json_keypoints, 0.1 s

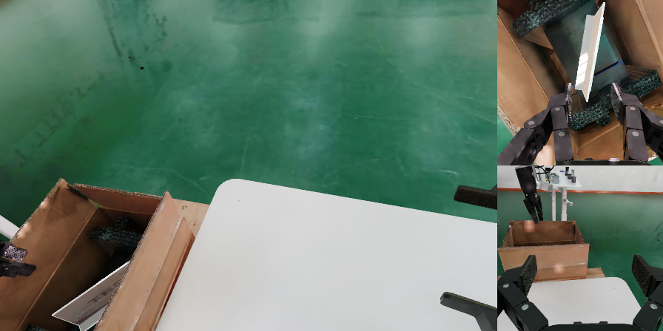R 370 -45 465, 17 98 -14, 98 -16 8, 97. L 279 564 252, 22 -17 -96, -42 -90 6, 42. Camera 215 58 724, 59 27 -76, 29 -95 -11
{"right": {"points": [349.7, -162.3, 481.9, 312.4, -35.9, 460.4, 427.7, -54.6, 469.3]}, "left": {"points": [253.5, 583.7, 367.3, 266.3, 535.4, 253.8, 292.4, 591.6, 249.9]}}

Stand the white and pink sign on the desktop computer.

{"left": {"points": [251.9, 584.3, 366.4, 264.5, 535.8, 253.0, 290.4, 591.9, 248.8]}}
